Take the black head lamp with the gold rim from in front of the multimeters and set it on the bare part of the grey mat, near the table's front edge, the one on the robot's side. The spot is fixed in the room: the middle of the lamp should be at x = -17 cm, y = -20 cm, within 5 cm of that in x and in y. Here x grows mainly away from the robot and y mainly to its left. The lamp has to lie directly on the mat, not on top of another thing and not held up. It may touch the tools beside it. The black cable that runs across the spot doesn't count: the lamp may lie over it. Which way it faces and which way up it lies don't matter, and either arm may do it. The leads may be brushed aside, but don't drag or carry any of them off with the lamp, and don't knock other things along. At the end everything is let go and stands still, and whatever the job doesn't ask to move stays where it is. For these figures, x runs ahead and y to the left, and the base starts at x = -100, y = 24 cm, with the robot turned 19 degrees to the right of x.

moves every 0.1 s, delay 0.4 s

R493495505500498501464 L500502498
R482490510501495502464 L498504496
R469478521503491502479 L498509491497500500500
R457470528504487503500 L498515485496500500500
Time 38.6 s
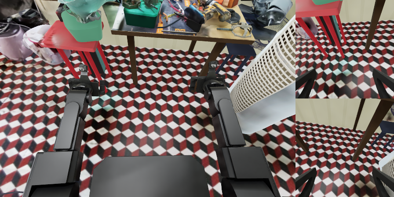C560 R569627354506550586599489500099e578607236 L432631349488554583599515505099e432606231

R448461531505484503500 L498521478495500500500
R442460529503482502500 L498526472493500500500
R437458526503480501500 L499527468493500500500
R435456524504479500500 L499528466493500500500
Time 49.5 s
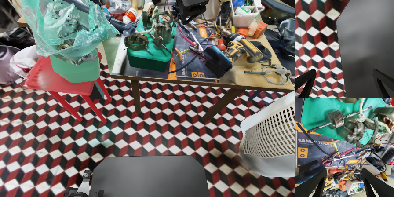C560 R529556359506591541474462589063e595513307 L438679229489598515599513492099e435583162

B520504500
B520504500
B520504500
B520504500
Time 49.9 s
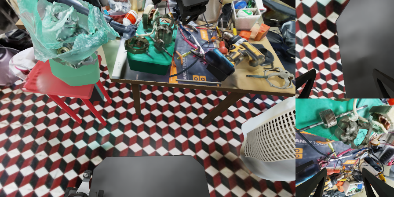C560 R531557362507591541475462589063e596513309 L438680234489598515599513489099e433583167

B520504500
B520504500
B520503500
B520503500
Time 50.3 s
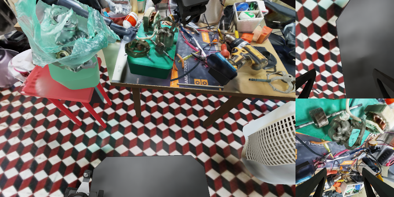C561 R528559361506591541475462589063e593516308 L436682231489598515599513490099e432585164

B520503500
B520504500
B520504500
B520504500
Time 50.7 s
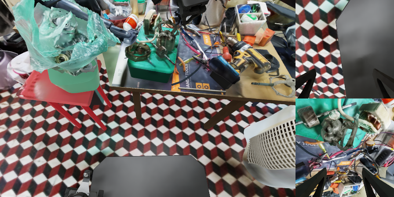C560 R528559362506591541474462589063e593515309 L437682231489598515599513492099e433585164

B520504500
B520504500
B520504500
B520504500
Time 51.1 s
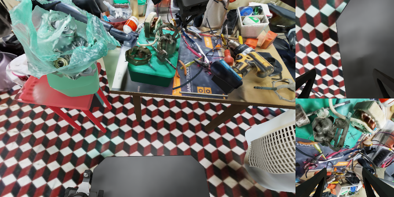C560 R526558357507591541475462589063e591515304 L433681228489598515599513490099e429585161

B520504500
B520504500
B520504500
B520503500
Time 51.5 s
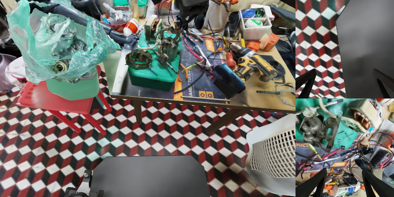C560 R527554362506591541475462589063e592511309 L434677232489598515599513490099e430581165

B520503500
B520503500
B520504500
B520504500
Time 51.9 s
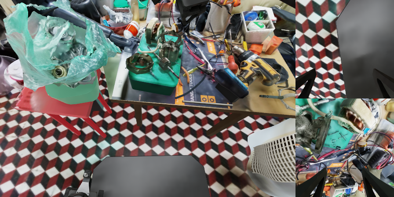C561 R529558359507591541475462589063e593514306 L436681230489598515599513490099e431584163

B519504499
B519504500
B519504500
B520504500
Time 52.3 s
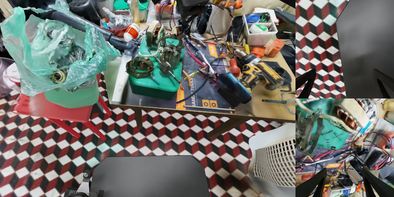C560 R529557360506591541475462589063e594514307 L436680231489598515599513490099e432584164

B520504500
B520504500
B520504500
B520503500
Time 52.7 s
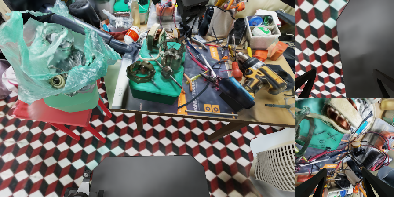C560 R526555360506591541474462589063e591512307 L434678230489598515599513491099e430582163

B520503500
B520503500
B520504500
B520504500
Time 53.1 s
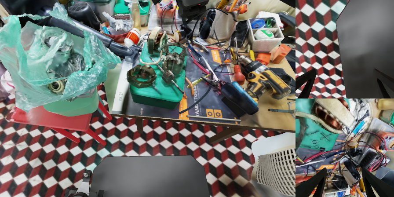C560 R527554360506591541473462588063e593511309 L436677229489598515599513492099e434581162

B520504500
B520504500
B520504500
B515503500
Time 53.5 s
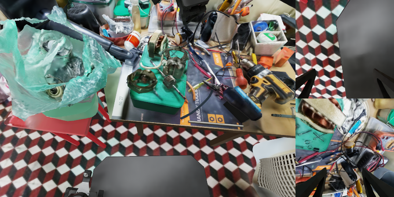C560 R529559362506591541474462589063e594515309 L437682232489598515599513491099e433585165

B510503500
B505502500
hold
hold
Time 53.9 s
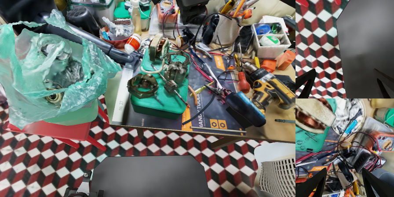C560 R529558360506591541474462589063e594514307 L437681231489598515599513491099e433584163

hold
R502507504498500498500
R504514509496498497500
R507526518492498495500e479488508
R508534524489497493500e467486512
R514534530489498489500
